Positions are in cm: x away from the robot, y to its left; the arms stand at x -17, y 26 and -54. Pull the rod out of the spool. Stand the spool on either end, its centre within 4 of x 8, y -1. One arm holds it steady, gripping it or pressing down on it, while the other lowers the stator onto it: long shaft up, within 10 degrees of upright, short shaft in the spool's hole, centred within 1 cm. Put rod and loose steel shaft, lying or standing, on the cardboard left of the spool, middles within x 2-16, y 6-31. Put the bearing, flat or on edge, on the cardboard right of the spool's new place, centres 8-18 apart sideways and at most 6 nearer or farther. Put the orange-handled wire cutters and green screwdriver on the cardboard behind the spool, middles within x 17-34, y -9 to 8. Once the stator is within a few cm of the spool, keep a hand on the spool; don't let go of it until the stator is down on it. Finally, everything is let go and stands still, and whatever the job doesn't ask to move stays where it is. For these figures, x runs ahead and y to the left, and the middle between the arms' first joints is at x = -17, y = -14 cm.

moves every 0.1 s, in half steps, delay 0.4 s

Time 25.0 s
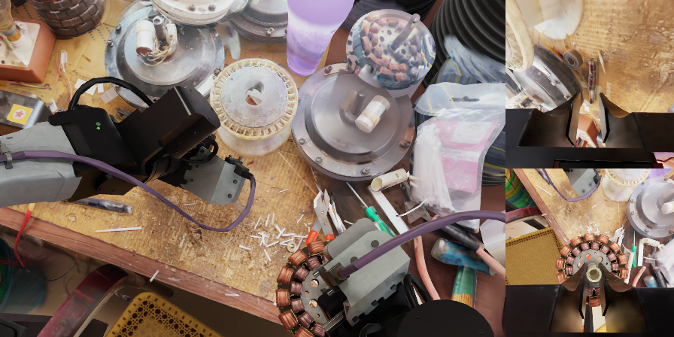C572 R520636262453560565580498560015 L468676318519588544465548419028

R491484509507500505490 L491532512503494501500
R490486510507500505490 L491532512
R491486509507500505490 L491532509
R492486511507500505490 L491528505
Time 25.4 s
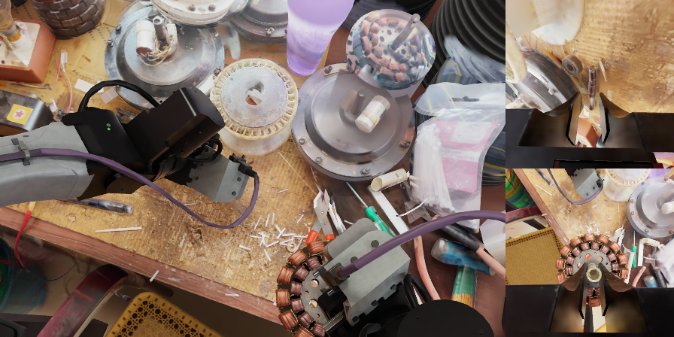C572 R520636262453560565580498560015 L469679320519587545466549419028

R492484511507500505490 L491520500
R492484511507500505490 L491518500502498504493
R491484509507500505490 L489520501502498504493
R492484511506500506490 L489522501500498504491
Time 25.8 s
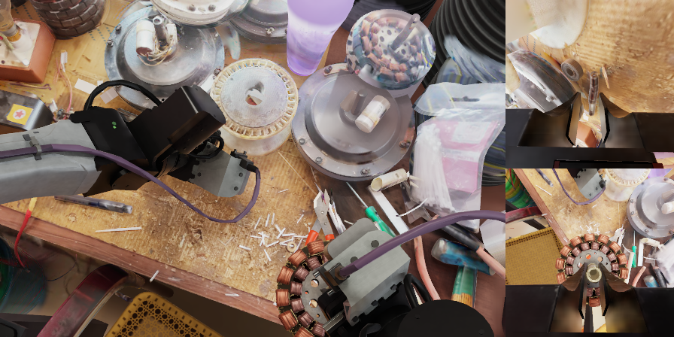C572 R520636262453560565580498560015 L469682322519587546468549419028

R492484511506500506490 L489524501500498504495
R492486511507500505490 L488520499500498504480
R491484509507500505490 L488516499502498504483
R492486511507500505490 L490512499502498504493
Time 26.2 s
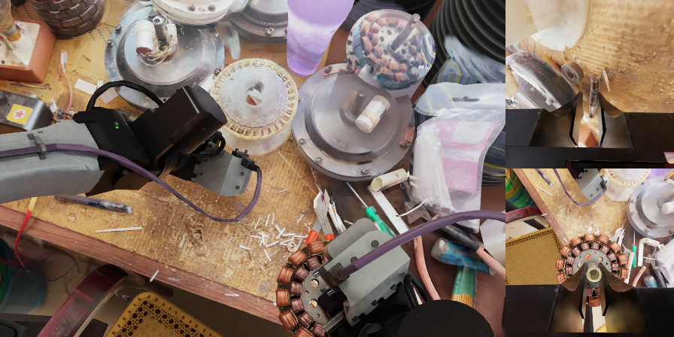C572 R520636262453560565580498560015 L470683323519587546468550419021

R492486511507500505490 L488516495
R492486511507500505490 L487508493
R491486509507500505490 L491500491
R492486511507500505490 L494490492
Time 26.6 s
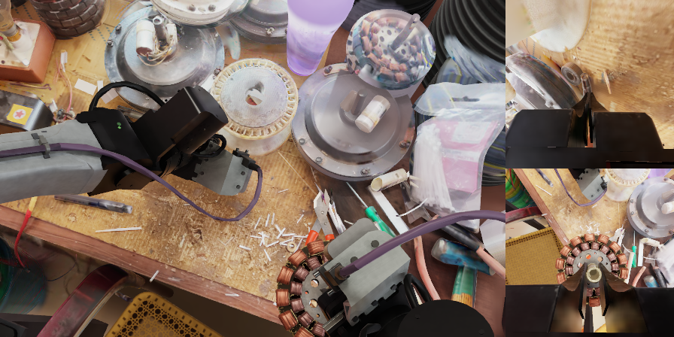C572 R520636262453560565580498560015 L470684323519586547468550420000

R492486511507500505490 L496482493
R492486511507500505490 L490476481
R492484511507500505490 L486470469
R492484511507500505490 L477452462
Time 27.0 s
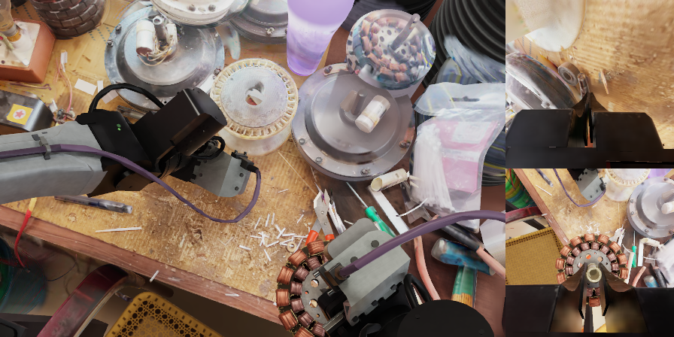C572 R520636262453560565580498560015 L469685323518587546468550419000

R492486511507500505490 L474432455
R491486509507500505490 L476422460
R492486511506500506490 L476424468
R492484511506500506490 L478450476
R492486511507500505490 L478468480
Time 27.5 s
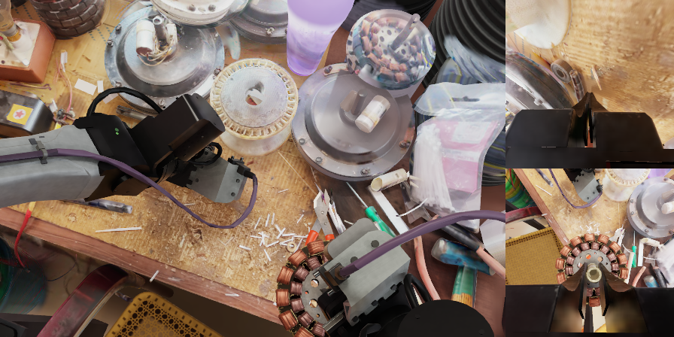C572 R520636262453560565580498560015 L467684320516588545467548419000

R491484509507500505490 L483478484
R492486511507500505490 L486478487
R492484511507500505490 L489476488
R492486511507500505490 L490476490
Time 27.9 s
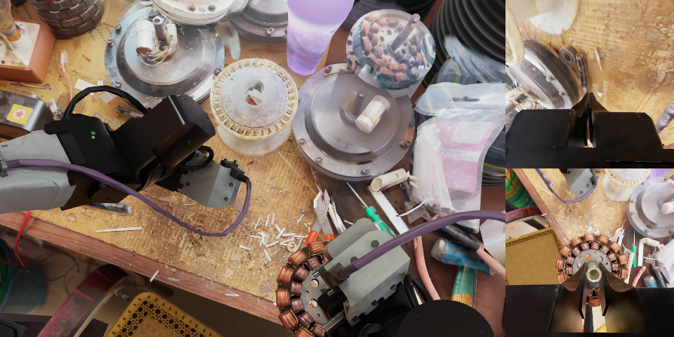C572 R520636262453560565580498560015 L466676317518587546468549419000

R491486509507500505490 L493480490
R492486511507500505490 L495486496
R492486511507500505490 L496496497
R492484511507500505490
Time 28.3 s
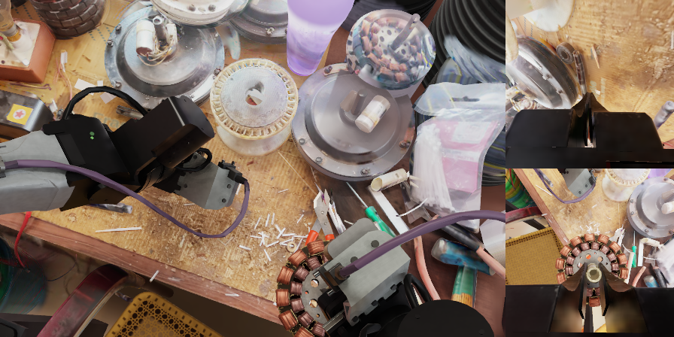C572 R520636262453560565580498560015 L465675316516587546467549419000

R492484511507500505490
R492484511507500505490
R492486511507500505490
R492486511507500505490
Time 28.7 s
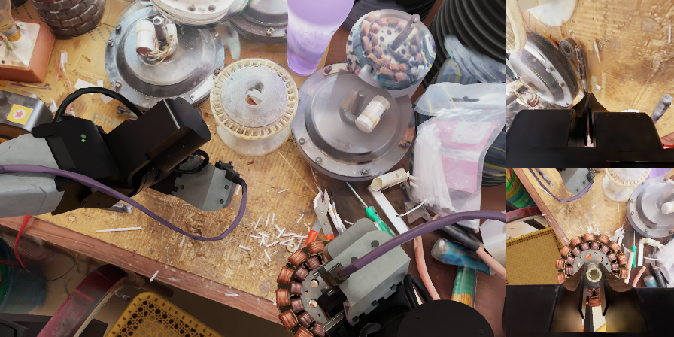C572 R520636262453560565580498560015 L464673315516587547468550419000

R492484511506500506490 L519504501507500496500
R492484511506500506490 L535510502515498494500
R490484510507500505490 L562516505526494489500
R492484511507500505490 L581524511535490486500
R492486511507500505490 L578538522534488486500
R492484511507500505490 L566540530529486487500
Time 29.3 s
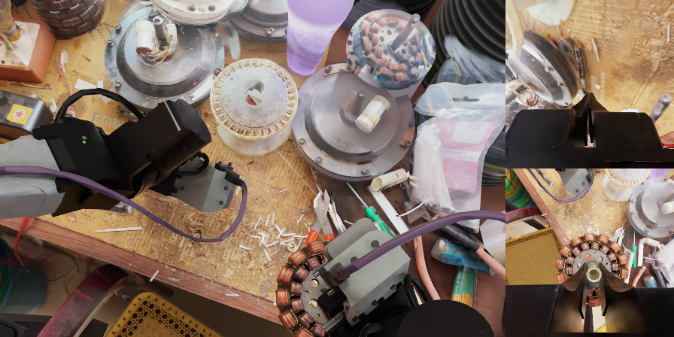C572 R520636262453560565580498560015 L464673315516586548468551420000

R491484509507500505490 L549530544522486486500
R492486511507500505490 L538522550517490486500
R492486511507500505490 L535522552512492489500
R492486511507500505490 L534524550510494490500
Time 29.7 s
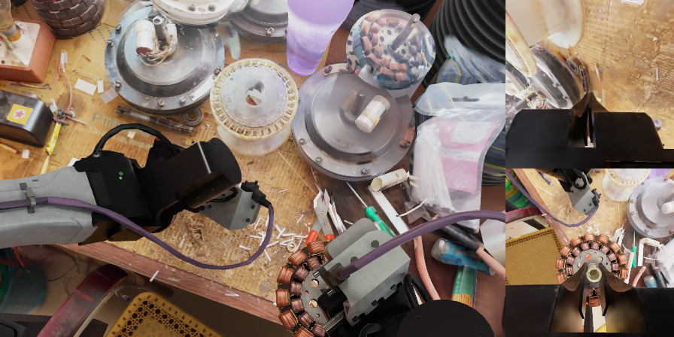C572 R520636262453560565580498560015 L474677313518579559470561427000

R492486511507500505490 L527524549507496492500
R492486511507500505490 L521520543508498494500
R492486511507500505490 L515510537506500494500
R492484511507500505490 L513508532504502495500
